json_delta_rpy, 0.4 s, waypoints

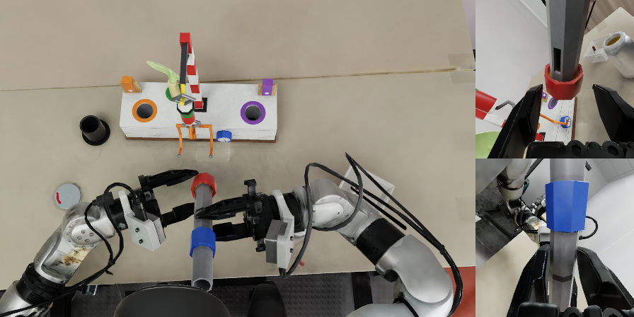R 185 -7 261, -21 97 12, 70 6 72, 26. L 252 15 185, 35 -93 -11, -69 -18 -70, 53. Camera 79 -54 924, 29 0 -96, 1 -100 0

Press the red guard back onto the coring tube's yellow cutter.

{"right": {"position": {"x": -1.8, "y": 5.6, "z": -22.0}, "rotation": {"roll": -13.7, "pitch": 2.5, "yaw": 0.1}, "grip": 0.00}, "left": {"position": {"x": 46.8, "y": 146.4, "z": 35.5}, "rotation": {"roll": 1.2, "pitch": -5.2, "yaw": 17.1}, "grip": 0.63}}
